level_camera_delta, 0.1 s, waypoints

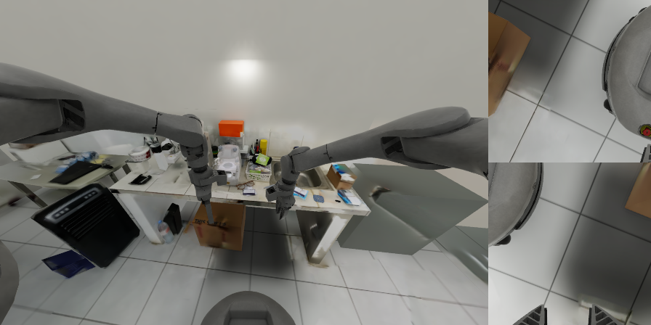R 193 635 462, 0 100 0, -27 0 96, 31. L -162 536 416, 0 100 0, 33 0 -94, 119. Base. Camera 712, 0 55 84, 100 0 0

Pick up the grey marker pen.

R500501500500502500499 L500500500500499500499 B515496502
